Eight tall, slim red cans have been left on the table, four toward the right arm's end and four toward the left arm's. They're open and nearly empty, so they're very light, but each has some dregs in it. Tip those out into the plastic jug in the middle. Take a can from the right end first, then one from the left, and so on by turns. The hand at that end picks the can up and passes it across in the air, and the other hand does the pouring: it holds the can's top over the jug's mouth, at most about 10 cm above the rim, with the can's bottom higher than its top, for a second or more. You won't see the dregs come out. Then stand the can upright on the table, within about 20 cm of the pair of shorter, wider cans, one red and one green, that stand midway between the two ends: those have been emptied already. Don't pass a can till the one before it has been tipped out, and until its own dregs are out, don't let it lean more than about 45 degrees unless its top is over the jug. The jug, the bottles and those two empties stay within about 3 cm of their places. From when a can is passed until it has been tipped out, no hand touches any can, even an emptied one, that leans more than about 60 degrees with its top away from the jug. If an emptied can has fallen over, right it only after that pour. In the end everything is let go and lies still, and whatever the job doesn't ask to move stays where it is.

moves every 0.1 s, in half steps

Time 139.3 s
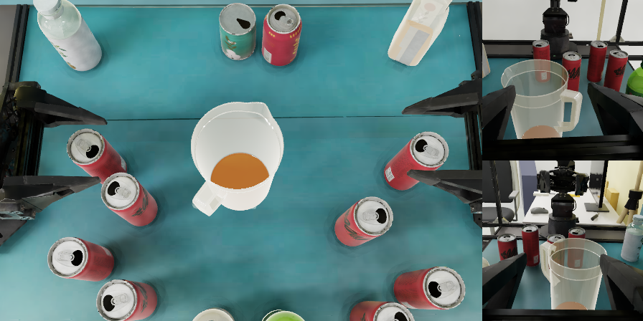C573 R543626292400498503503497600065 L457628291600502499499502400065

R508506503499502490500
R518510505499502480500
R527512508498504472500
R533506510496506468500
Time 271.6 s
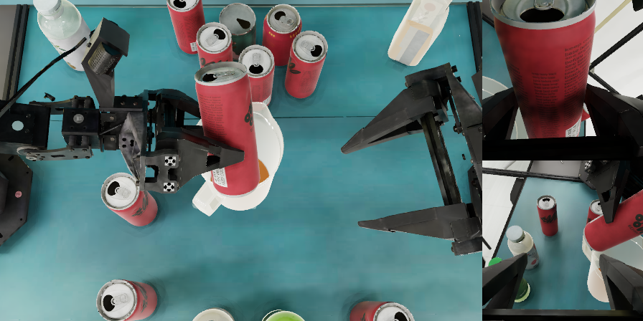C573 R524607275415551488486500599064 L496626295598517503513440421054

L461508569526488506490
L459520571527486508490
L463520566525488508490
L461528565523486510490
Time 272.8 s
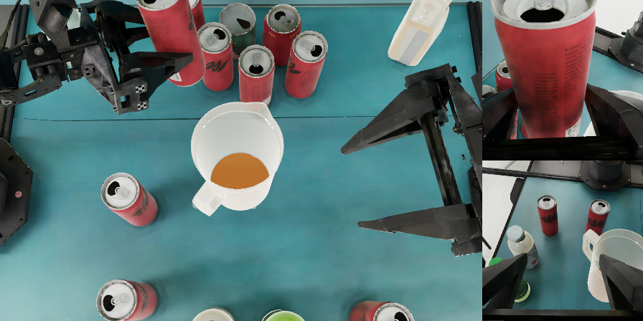C573 R524607275415551488486500599064 L478633330591520536539484409054

L466552560517486515490
L466564558515486515490
L466568560515484515490
L470578550509486513490
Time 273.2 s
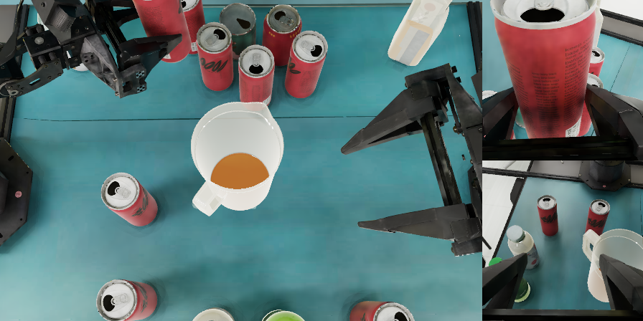C573 R524607275415551488486500599064 L473640340586521546548498412054

L473590540505488510490
L475594534503490510490
L480598525501492508490
L483600517498494506490
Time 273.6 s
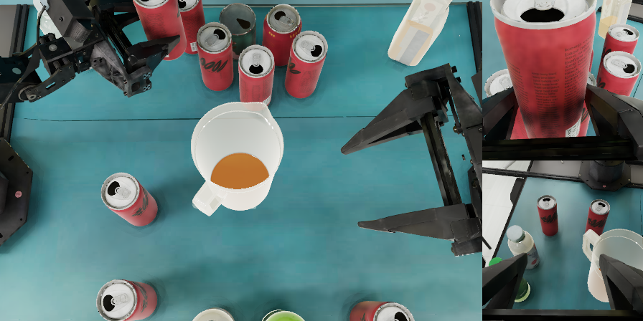C573 R524607275415551488486500599064 L471653347582522552553504415054

L485602511498496504490
L483602509498496504490
L483602507496496504490
L484594503496496504490
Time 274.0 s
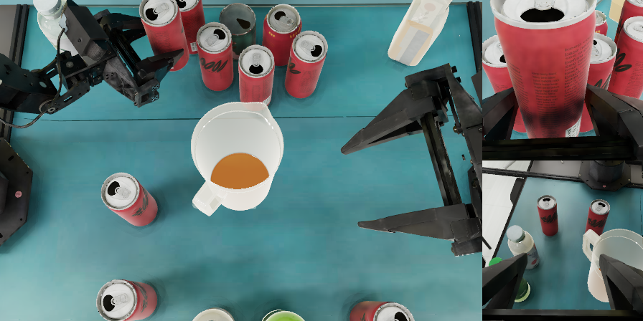C573 R524607275415551488486500599064 L470668350581522554555504416054

L484570499496496504490
L484560497
L484558495
L484556495
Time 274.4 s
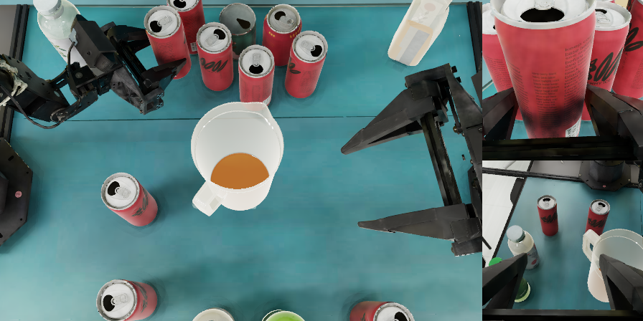C573 R524607275415551488486500599064 L470676350581522555555504417054

L484548495
L486540495
L486534495
L488530493
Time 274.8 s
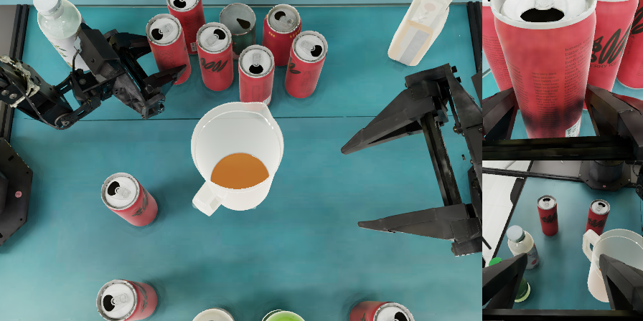C573 R524607275415551488486500599064 L469681350580523555556504417054

L488528495
L488528493
L488526495
L490518495
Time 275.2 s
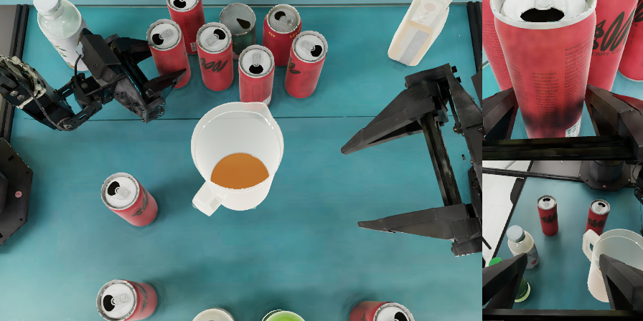C573 R524607275415551488486500599064 L469684350580523555555504417054

L490512497
L492508497
L490510495
L492510495
L492508495
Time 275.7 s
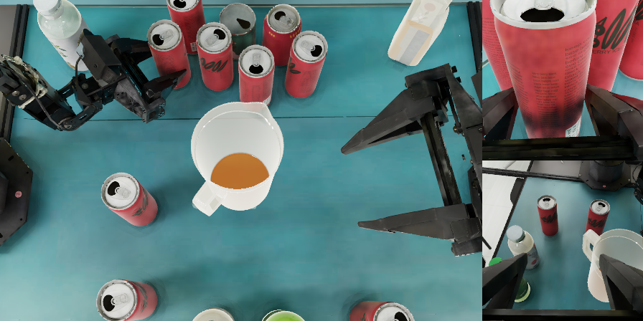C573 R524607275415551488486500599064 L469685350580523555556505417054

L492506495
L492506495
L492506495498498502514
L494504498498498502512
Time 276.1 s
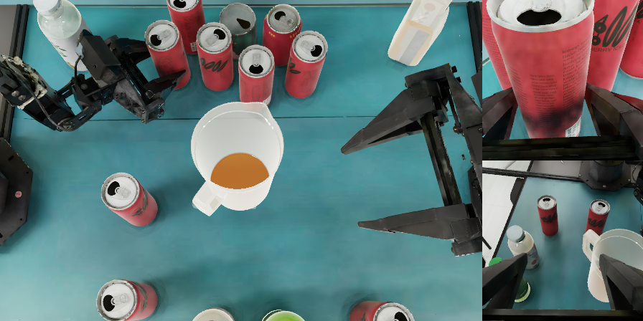C573 R524607275415551488486500599064 L468685350580524555556504417059

L496504498498500500509
hold
hold
hold
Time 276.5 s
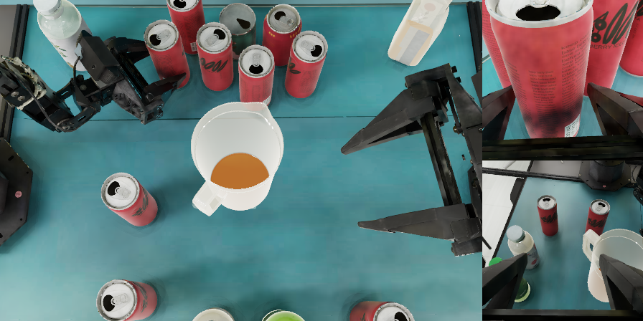C573 R524607275415551488486500599064 L468686350580524555556504417064

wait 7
L481482487498500506500
L462464473493500512500
L457444463491502513500
L459438457491504513500
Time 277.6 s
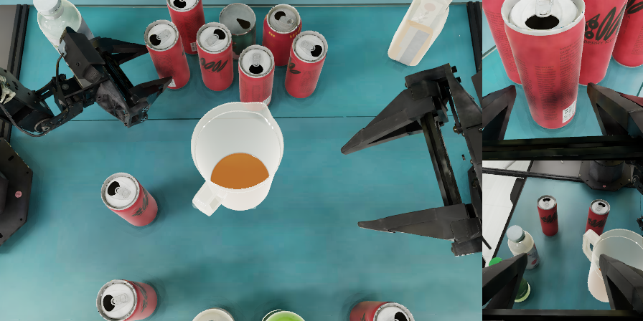C573 R524607275415551488486500599064 L462680345578532554555503417064

L461438455491504513500
L474436450491508513500
L484438445491512515500
L490436441491514515500
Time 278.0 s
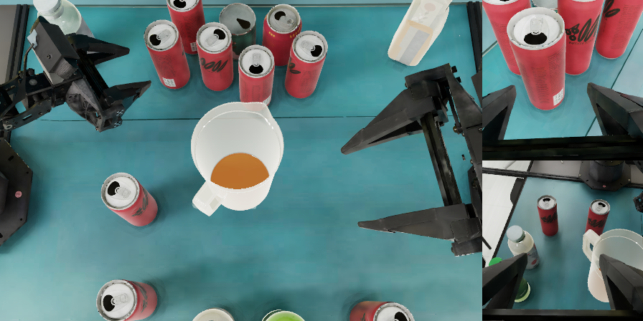C573 R524607275415551488486500599064 L456670339577540550553503415064

L497456458493512510500
L501452462495512510500
L503438460495514510500
L504422450493516512500
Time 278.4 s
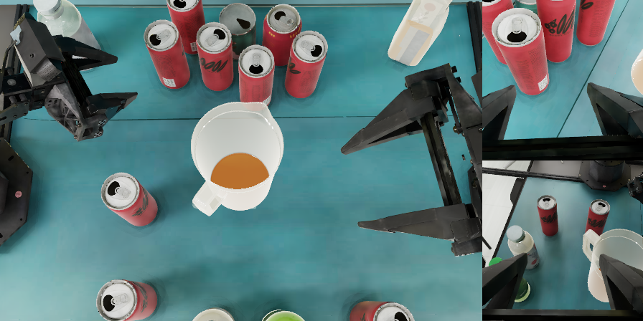C573 R524607275415551488486500599064 L453661330577549541546502411064

L507442464495512508500
L505442464495512508500
L503436458495516510500
L502422446495520512500
